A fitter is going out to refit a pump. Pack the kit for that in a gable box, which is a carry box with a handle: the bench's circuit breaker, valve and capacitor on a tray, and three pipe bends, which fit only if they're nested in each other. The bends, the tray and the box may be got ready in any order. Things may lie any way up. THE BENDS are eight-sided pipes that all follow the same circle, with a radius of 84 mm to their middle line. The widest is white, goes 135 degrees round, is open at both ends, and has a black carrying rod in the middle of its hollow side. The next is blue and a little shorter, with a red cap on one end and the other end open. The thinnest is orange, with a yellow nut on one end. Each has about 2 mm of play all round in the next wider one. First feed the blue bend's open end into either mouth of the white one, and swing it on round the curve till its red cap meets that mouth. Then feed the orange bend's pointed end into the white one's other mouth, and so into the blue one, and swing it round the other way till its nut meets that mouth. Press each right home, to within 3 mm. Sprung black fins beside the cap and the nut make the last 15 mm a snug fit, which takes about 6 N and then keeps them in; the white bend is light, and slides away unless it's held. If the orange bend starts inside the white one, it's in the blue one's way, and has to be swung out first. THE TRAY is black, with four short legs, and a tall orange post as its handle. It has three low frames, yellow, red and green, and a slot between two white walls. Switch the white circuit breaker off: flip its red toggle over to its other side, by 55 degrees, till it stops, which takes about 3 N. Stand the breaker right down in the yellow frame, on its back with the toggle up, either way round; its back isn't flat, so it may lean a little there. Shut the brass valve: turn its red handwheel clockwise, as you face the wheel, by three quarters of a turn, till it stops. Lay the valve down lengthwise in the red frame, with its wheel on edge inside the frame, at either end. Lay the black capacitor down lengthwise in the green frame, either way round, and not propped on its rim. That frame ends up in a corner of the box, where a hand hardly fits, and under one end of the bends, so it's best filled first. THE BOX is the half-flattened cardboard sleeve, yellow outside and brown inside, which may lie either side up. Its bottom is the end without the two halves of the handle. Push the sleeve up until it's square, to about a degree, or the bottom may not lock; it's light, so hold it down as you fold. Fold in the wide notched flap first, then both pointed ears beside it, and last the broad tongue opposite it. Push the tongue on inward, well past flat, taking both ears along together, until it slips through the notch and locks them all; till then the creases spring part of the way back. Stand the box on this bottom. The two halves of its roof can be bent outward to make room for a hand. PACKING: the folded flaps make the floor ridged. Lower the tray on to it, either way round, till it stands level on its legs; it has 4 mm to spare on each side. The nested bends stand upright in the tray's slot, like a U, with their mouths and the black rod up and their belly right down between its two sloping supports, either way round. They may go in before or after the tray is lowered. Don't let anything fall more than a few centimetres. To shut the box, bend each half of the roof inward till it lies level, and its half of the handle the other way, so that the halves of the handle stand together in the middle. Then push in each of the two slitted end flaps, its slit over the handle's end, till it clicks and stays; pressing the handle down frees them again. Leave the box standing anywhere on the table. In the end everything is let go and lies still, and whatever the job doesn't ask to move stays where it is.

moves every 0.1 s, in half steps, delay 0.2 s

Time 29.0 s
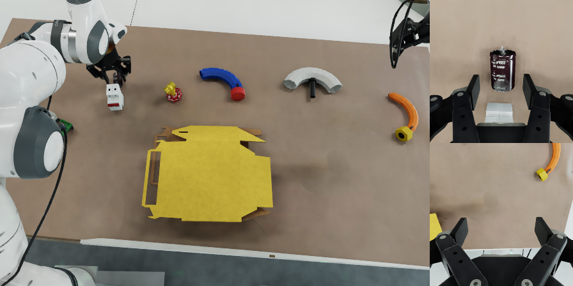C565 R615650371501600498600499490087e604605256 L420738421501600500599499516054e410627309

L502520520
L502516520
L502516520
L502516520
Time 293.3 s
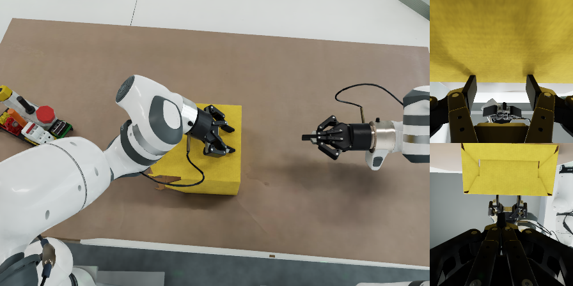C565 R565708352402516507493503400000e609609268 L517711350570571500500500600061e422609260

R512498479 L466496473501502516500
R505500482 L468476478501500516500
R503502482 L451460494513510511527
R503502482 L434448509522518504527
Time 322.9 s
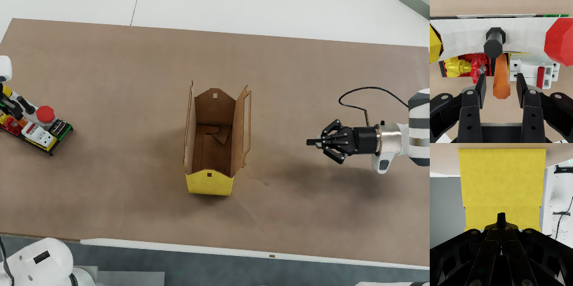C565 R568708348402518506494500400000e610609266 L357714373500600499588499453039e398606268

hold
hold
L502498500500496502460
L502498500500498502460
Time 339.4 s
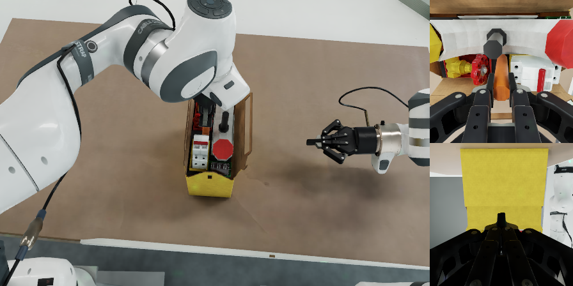C565 R568708348402518506494500400000e610609266 L499680350498600498493498400019e415607266

L502522498
L504522496
L504516496
L504512496
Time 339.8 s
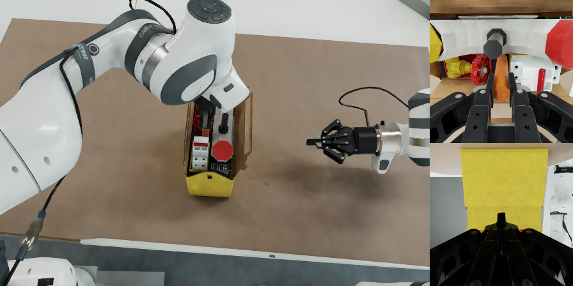C565 R568708348402518506494500400000e610609266 L499682350498600498493498400019e415607266

L504508498
L504506498
L504506498
L502506498
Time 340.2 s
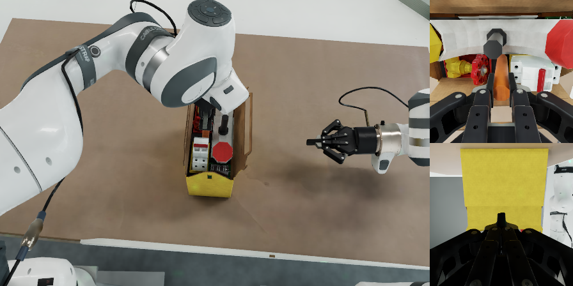C565 R568708348402518506494500400000e610609266 L499683349498600498493498400019e415607266

L502506498
L502504496
L502502496
L502502496
L502502496
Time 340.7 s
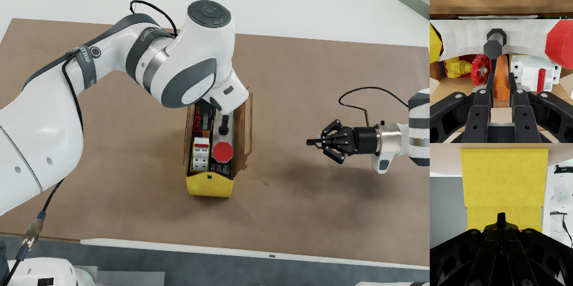C565 R568708348402518506494500400000e610609266 L499684350498600498493498400019e415607266

L502524496
L502548496
L502568496
L500578494
L500582496
L502582498
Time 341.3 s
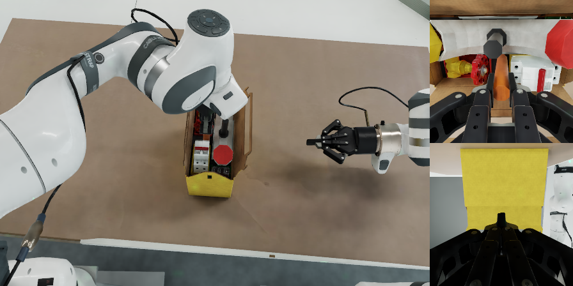C565 R568708348402518506494500400000e610609266 L499690350498600499493499400019e415607266

L504582500
L508582501
L508562503
L510556505
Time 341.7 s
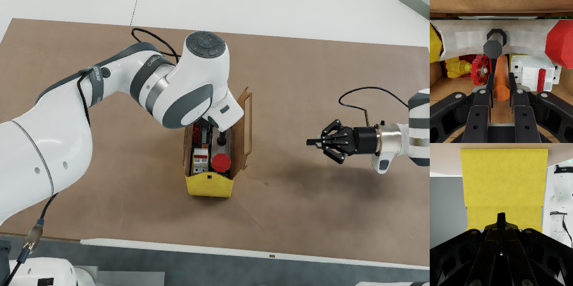C565 R568708348402518506494500400000e610609266 L498700349499600499494499400019e415608266

L510552505
L510542505
L510538505
L510536503
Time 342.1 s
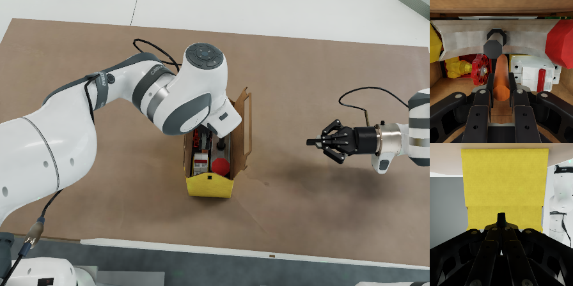C565 R568708348402518506494500400000e610609266 L498707349499600499495499400019e414608268

L512534503
L512534503
L512534503
L512532503
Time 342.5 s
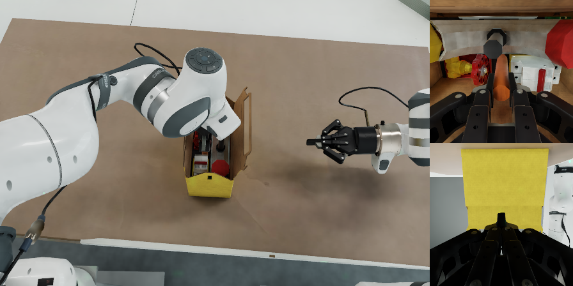C565 R568708348402518506494500400000e610609266 L498710349499600499495499400019e414608270

L512532501
L512534501
L512536497
L512540497
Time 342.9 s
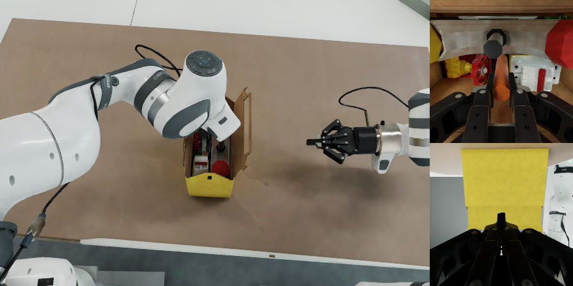C565 R568708348402518506494500400000e610609266 L498713350499600499495499400019e414608271

L510538495
L510538495
L510538495
L512538495
L512538495
L512538495
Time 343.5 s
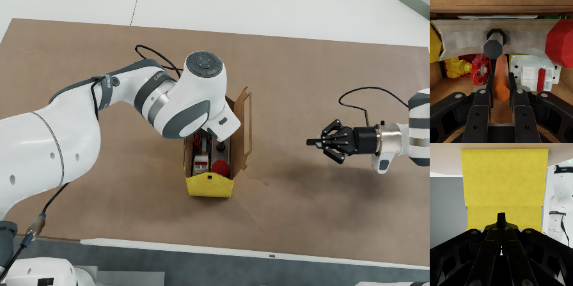C565 R568708348402518506494500400000e610609266 L498713350499600500495500400019e414608272

L512538495
L512538495
L508522497498502500490
L504508500
L504508500500500500518
L504508500500500500518
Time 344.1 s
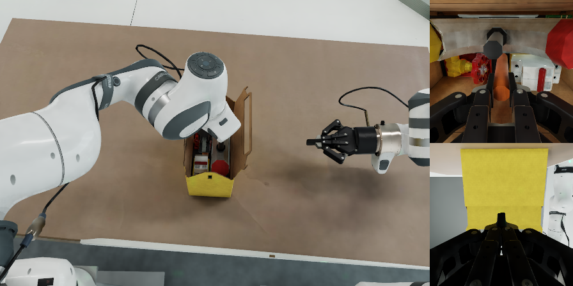C565 R568708348402518506494500400000e610609266 L498713350499600501495501400019e414608272

L504508500500500500518
L502508498498502500512
L498512494
L498512494
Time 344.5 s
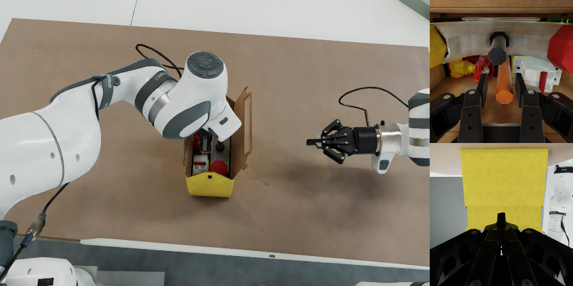C565 R568708348402518506494500400000e610609266 L499713351499600501495501400036e414608272

L498512494
L498512494
L498512494
L498512494
L498512494
L498468494
L498426494
L500382496
L500352496
L497344490500498498500
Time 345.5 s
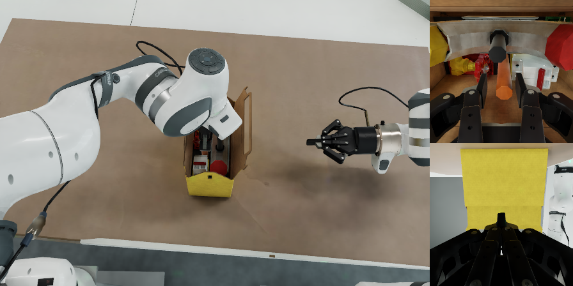C565 R568708348402518506494500400000e610609266 L498709351498600500495500400037e414608271

L497348486502494498500
L495382482502480498500
L495414482500466496500
L497446482498454496500
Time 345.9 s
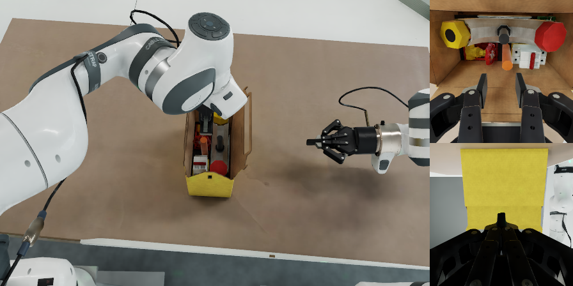C565 R568708348402518506494500400000e610609266 L499688352497600501498501400037e414608267

L497462484498448496500
L495468486498446496500
L493468486498444496500
L493468485498444494500
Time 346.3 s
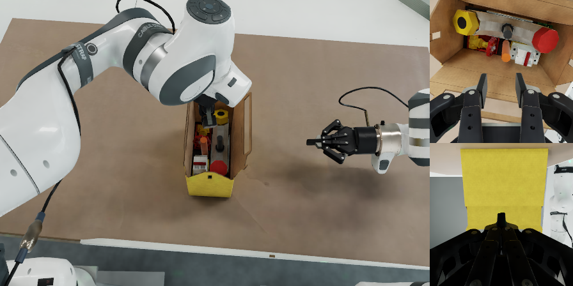C565 R568708348402518506494500400000e610609266 L498680352497600502519502402037e415607265

L493466485498444494500
L489466483498444496500
L487466483498444496500
L487468483498444498500
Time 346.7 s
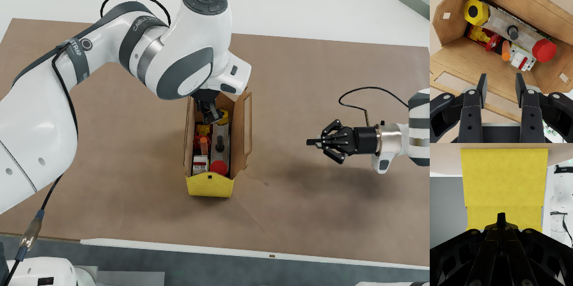C565 R568708348402518506494500400000e610609266 L497678353498600501545501411037e414607265

L485470481500444498500
L485472481500444496500
L483474481500444496500
L481476481500444498500
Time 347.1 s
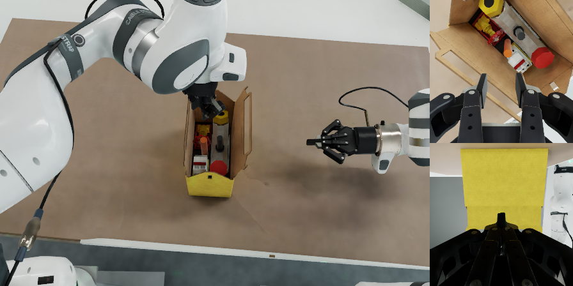C565 R568708348402518506494500400000e610609266 L495675353498600500568501427037e414607264

L477480482500444498500
L477482482500444498500
L477486482500444498500e503498460
L477490482500446498500e503498458
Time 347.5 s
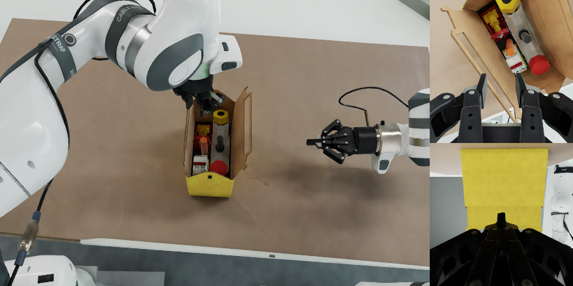C565 R568708348402518506494500400000e610609266 L492672353499600500586501449037e415607262

L476494480500448498500
L482496477498460498500
L480496475500460498500
L480494477500456498500
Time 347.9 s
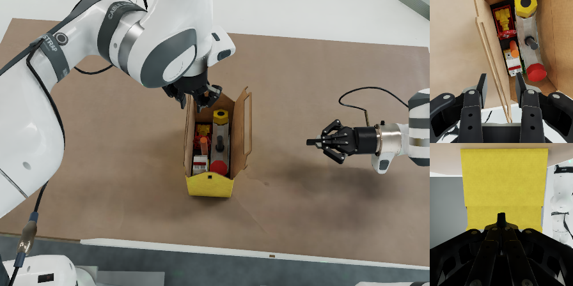C565 R568708348402518506494500400000e610609266 L489671354499600500596501470037e415607261

L480494477500462498500
L484494479500476498500
L488496479500486498500
L490496479500492498500
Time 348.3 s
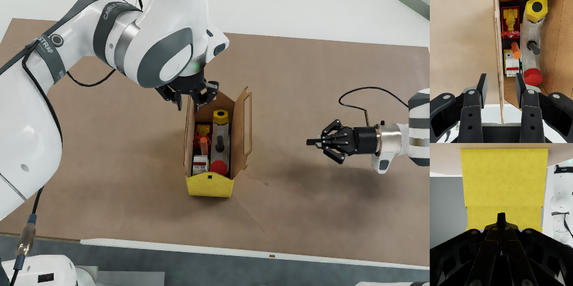C565 R568708348402518506494500400000e610609266 L487671354499600499600501490037e415607259

L492496479500494498500
L492496479500494498500
L494496478500494498500
L494496478500494498500
L494496478
L494496478
L494496478
L493496483
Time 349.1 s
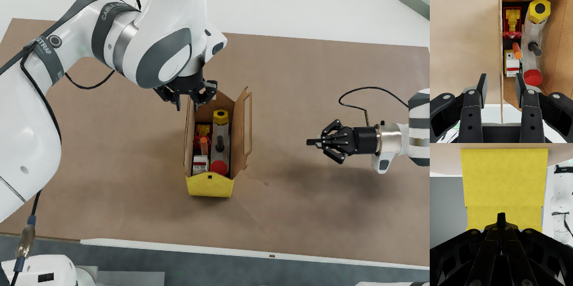C565 R568708348402518506494500400000e610609266 L487671353499600499600501493037e415607258

L493496488
L496496494
hold
hold
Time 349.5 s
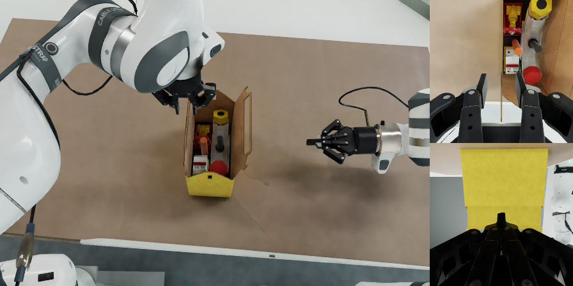C565 R568708348402518506494500400000e610609266 L486671351500600499600500496037e415607255

L502502504
L504502504
L504502504
L504500504
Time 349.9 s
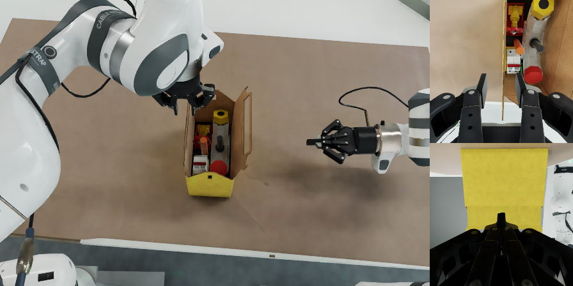C565 R568708348402518506494500400000e610609266 L485671351499600500600501497037e416607253

L504500504
L504500504
L504500504
L504500504
L504500504
L504500504
L504500504
L504500504
L504500504
L506500504
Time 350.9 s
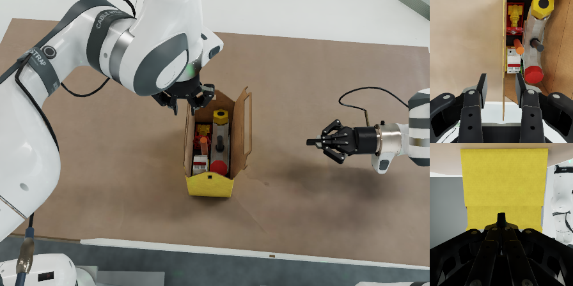C565 R568708348402518506494500400000e610609266 L485671351499600500600501496037e416607253

L506500504
L506500504
L506522504
L504542504
L504562502
L504574500
L506556498
L506536496
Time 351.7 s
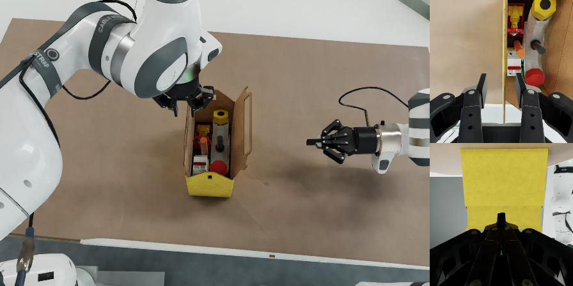C565 R568708348402518506494500400000e610609266 L485675352500600499600500496037e416607254

L508516495500502500463
L508508495502502500463
L508506495502502500464
L508506495502500500478
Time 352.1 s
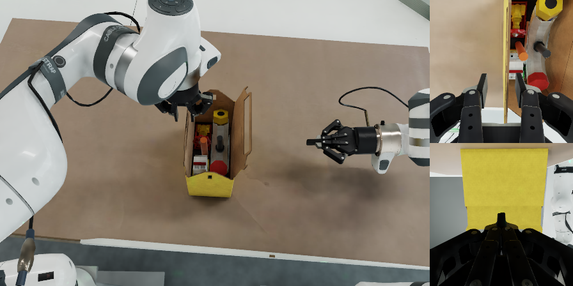C565 R568708348402518506494500400000e610609266 L485680352500600499600500496029e416607254

L508506495500500500493
L508508495
L506508496
L506508496
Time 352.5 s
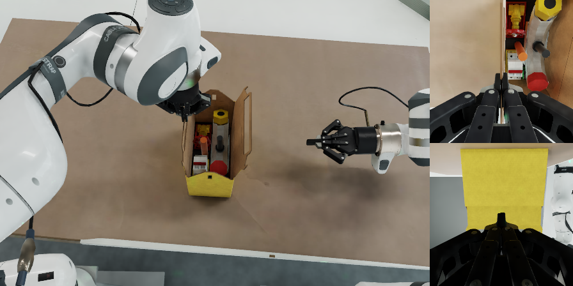C565 R568708348402518506494500400000e610609266 L485680352500600499600500495004e416607254

L506508496
L506508496
L506508496
L506508496
L520516494
L534526493
L548530494
L556536492
L556536492
L550534494496498506496
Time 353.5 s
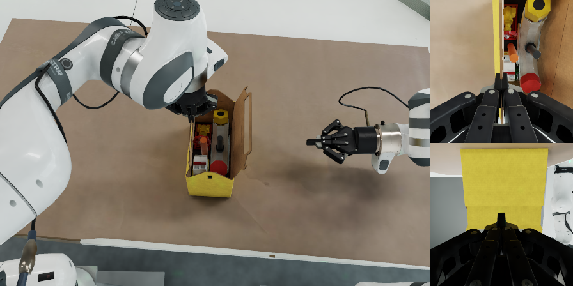C565 R568708348402518506494500400000e610609266 L490681351502600501600498495004e416607255

L542538495496498506496
L538540497496498506496
L526528498496498506496
L516514499
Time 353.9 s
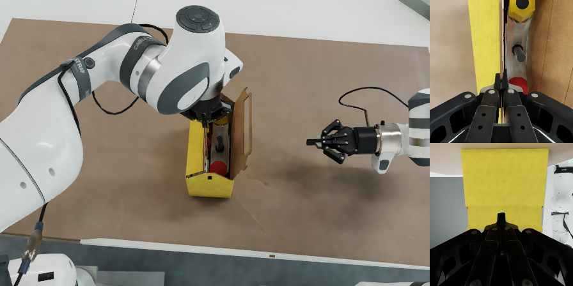C565 R568708348402518506494500400000e610609266 L498686351502600501600498495004e416607261

L508502499498498504514
L506494500500498504510
L504490500500498504510
L502490502
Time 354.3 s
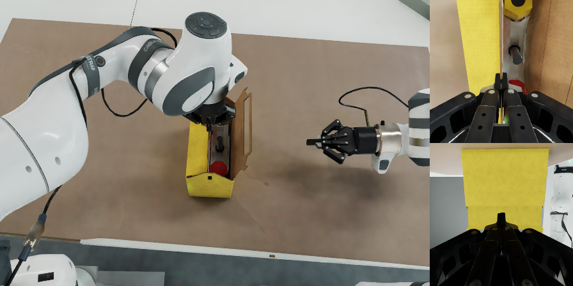C565 R568708348402518506494500400000e610609266 L500690350502600499600498494008e415608266

L498490506
L497490508
L497490508
L497490508
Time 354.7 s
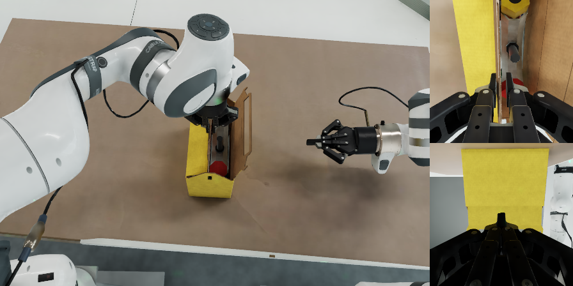C565 R568708348402518506494500400000e610609266 L501690349502600498600498494014e415608266

L497490508
L499492508
L500496504
L502472502
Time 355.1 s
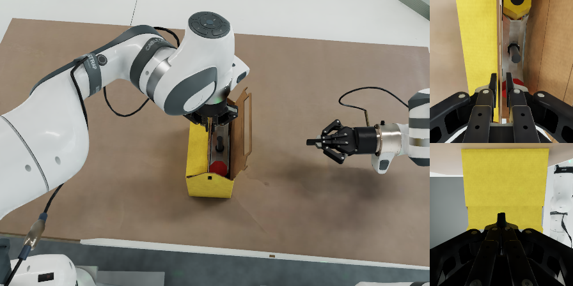C565 R568708348402518506494500400000e610609266 L500689350501600499600499495014e415608267

L504446500
L530434500502500502526
L556436498502500502526
L560456495502502500525
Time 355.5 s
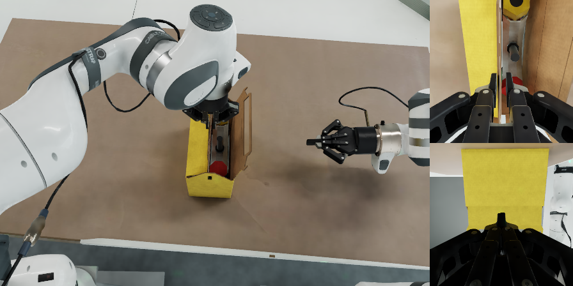C565 R568708348402518506494500400000e610609266 L501685350500600498600500496014e415608268

L574470496498502498513
L572478499496502496500
L572480499494502496500
L556488498494502496500
